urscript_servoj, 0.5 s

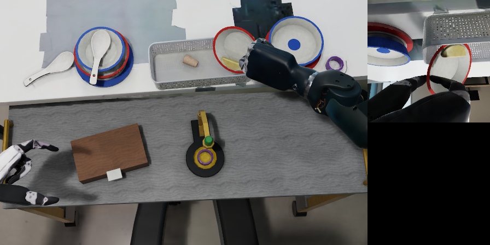R joints -63 -43 73 28 -84 -8 -26, 591 -155 100, 79 3 -62, -1 100 4, 3, tips -3 101 165, -3 133 174, -13 98 123, -34 102 116, -48 104 110. L joints -5 53 12 -29 -19 32 -36, 323 263 181, -23 -86 -46, 97 -22 -7, 77, tips 0 101 136, 1 204 131, 10 127 91, 27 127 89, 49 130 87. Camera 172 20 1004, 28 -1 -96, -4 -100 0
servoj([-1.0936, -0.7477, 1.2709, 0.4852, -1.4663, -0.1464, -0.4586]) # right
rq_move(247) # right
set_thumb([-0.003, 0.101, 0.165]) # right
set_index([-0.003, 0.133, 0.174]) # right
set_middle([-0.013, 0.098, 0.123]) # right
set_ring([-0.034, 0.102, 0.116]) # right
set_little([-0.048, 0.104, 0.110]) # right
servoj([-0.0809, 0.9280, 0.2026, -0.4989, -0.3302, 0.5510, -0.6291]) # left
rq_move(0) # left
set_thumb([0.000, 0.101, 0.136]) # left
set_index([0.001, 0.204, 0.131]) # left
set_middle([0.010, 0.127, 0.091]) # left
set_ring([0.027, 0.127, 0.089]) # left
set_little([0.049, 0.130, 0.087]) # left

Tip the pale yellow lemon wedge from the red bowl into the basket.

servoj([-1.0942, -0.7506, 1.2704, 0.4800, -1.4656, -0.1384, -0.4560]) # right
rq_move(255) # right
